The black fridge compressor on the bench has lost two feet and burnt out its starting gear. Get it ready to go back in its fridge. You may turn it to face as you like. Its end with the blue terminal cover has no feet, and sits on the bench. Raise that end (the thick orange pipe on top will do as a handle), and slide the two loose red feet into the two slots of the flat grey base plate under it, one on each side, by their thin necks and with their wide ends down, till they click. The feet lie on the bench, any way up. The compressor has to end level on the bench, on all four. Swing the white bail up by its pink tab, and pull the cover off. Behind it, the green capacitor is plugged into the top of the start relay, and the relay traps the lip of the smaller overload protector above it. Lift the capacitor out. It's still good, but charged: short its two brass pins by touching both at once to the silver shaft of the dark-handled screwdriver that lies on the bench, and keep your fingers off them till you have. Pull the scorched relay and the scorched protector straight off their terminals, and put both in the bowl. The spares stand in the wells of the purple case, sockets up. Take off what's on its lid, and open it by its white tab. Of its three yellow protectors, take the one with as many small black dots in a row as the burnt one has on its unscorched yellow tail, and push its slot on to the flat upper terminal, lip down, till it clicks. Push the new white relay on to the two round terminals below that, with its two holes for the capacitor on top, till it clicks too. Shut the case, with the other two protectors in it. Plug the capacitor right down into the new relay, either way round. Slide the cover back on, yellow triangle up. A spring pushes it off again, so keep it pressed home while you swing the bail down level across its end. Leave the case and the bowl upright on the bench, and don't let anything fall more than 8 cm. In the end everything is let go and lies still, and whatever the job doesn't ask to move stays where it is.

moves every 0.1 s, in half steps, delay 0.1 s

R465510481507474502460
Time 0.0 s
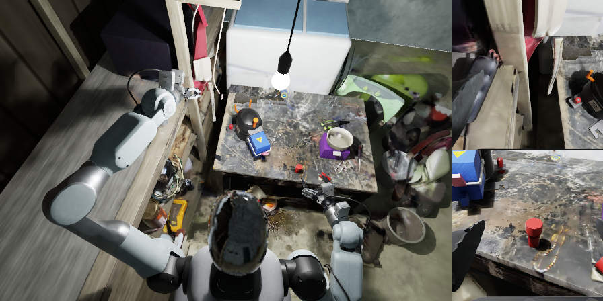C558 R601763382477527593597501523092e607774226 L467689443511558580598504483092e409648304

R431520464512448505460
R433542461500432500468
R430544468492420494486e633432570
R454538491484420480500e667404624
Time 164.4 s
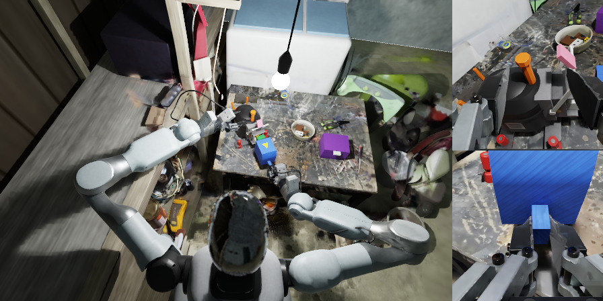C558 R557776404472543586595501531014e651713294 L525726435570542558550529419050e404678333

hold
hold
hold
hold
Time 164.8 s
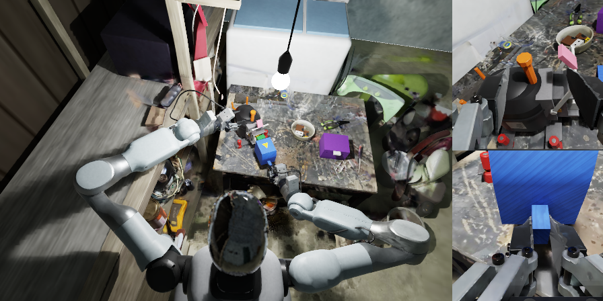C558 R557776404472543586595501531014e651713294 L524726435570542558551529419050e404676333

hold
hold
R490500509499504498490 L507504504500504500460
R483498520498506499490 L515508508500508500460
R476498526 L513512517500510500460
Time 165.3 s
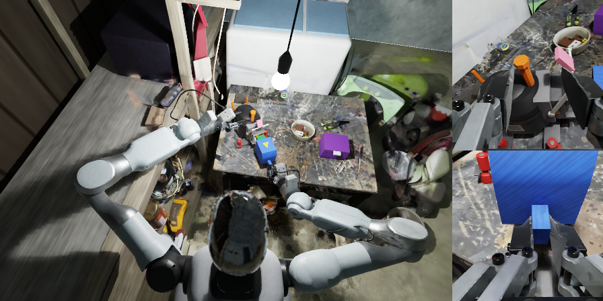C558 R557776405474544586596500529014e650712297 L526726434571541557548529418032e405676333

R484500530 L513512517500508500478
R491502526 L512512519500508500492
R492502521 L515512516500508500500
R501502516 L512510519502508499500
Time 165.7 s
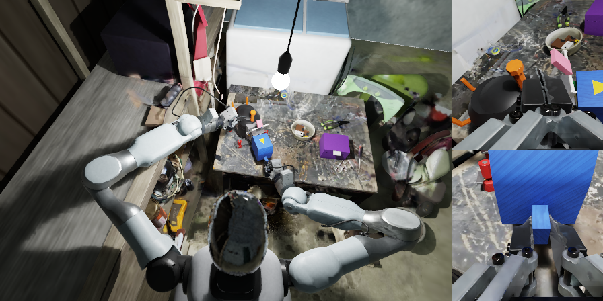C558 R553776410474544586596500529014e648712304 L530729437575542551542529414000e409678337

R508502512 L515508515502508499500
R506502515 L513510517500508500500
R503500518 L515510516500508500500
R502500522499494498490 L512510519500508500500
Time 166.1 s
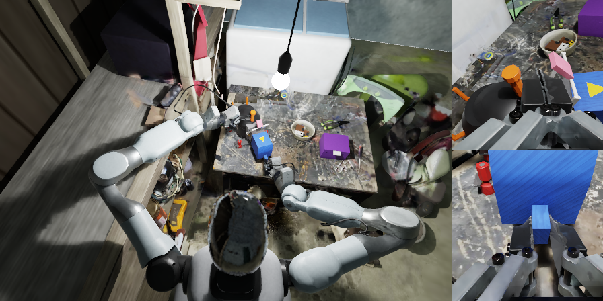C558 R553776413473544586596501529014e647712305 L533731439579541546536529411000e413679341

R504500522499488498490 L513510517500508500500
R507500523500486500490e508506483 L514510519502508499500
R505500524500486500490e504508486 L513510517502508499500
R501500525500492500490 L506506513
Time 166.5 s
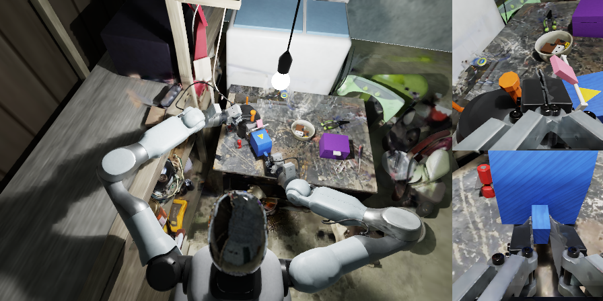C558 R554776417467544583593500536014e648712304 L536733441582541541531529409000e416681345

R497500526 L498500509
R492500523 L499500504
R492500521
R495500518
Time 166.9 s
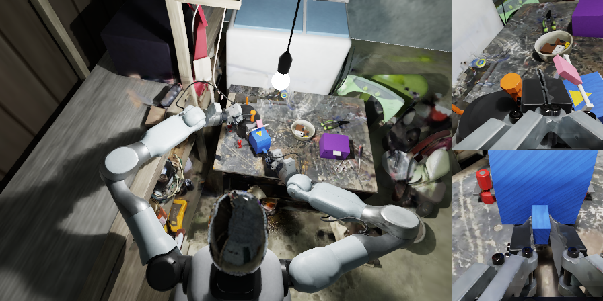C558 R553776421464544582592500540014e647712306 L537733442582541539529529409000e418682346

R496500514
R498500509
R500498506
R499498504
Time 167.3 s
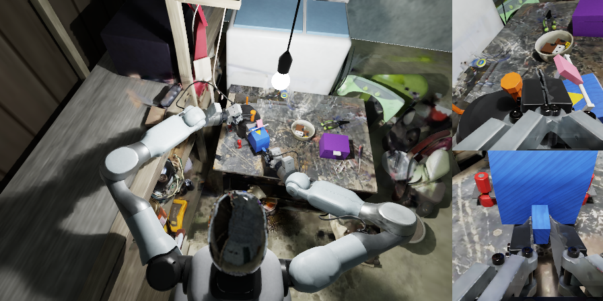C558 R552776423464545582592500540014e646712308 L537734442582541540529529409000e418682347

R499498504
R499496504
R499496504
R501496504
R501496504
R501496504
R501496504
R501496504
R501496504
R501496504
R499496504 L512520505
R497498505 L524542512
R497498505 L532550497
R497498505 L530542487
R499498504 L529528463
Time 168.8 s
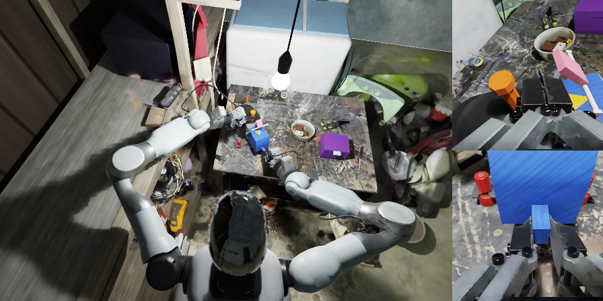C558 R551776424464545582592500540014e646712309 L541740444582541540530530409000e421685349

R499496504 L528524444497500503500
R501496502 L525526436492496502500
R501496502 L525526436490494503500
R501496504 L523534437487492504500
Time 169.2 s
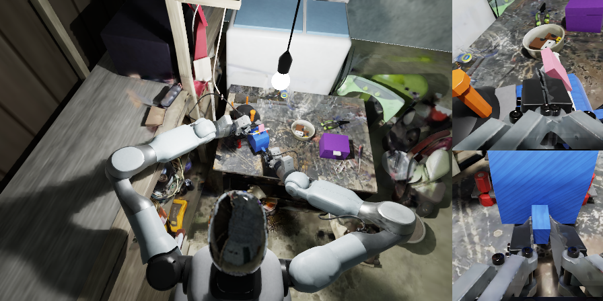C558 R551776424464545582592500540014e646712309 L547746435580543542532528410000e421684349

R501496504 L523536441486488502500
R501496502 L520542448486488502500
R501496502 L519548451486490502500
R501496504 L516544462490494503500
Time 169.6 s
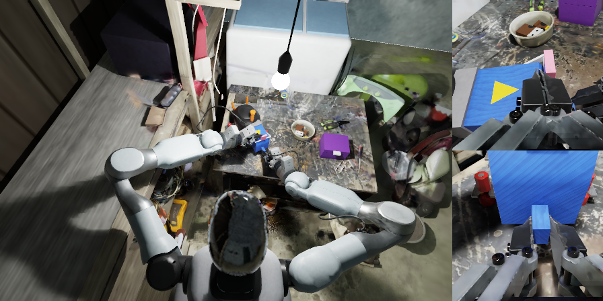C558 R551776424464545582592500540014e646712309 L550753426575548545541520411000e421684349

R501496504 L512536469494498502500
R501496502 L507530479
R501496502 L507532481496500499500
R501496504 L506536484
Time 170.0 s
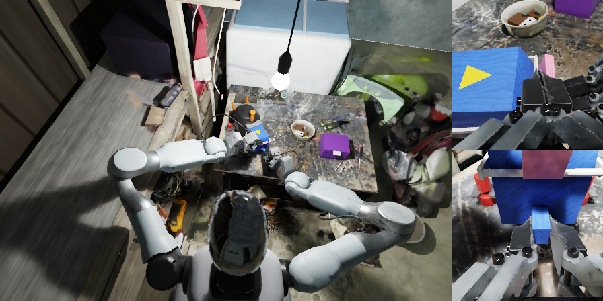C558 R551776424464545582592500540014e646712309 L552760422574550546543518412000e422686350

R501498504 L504534484
R501496502 L503524489
R501496502 L501514489
R501498504 L503512489
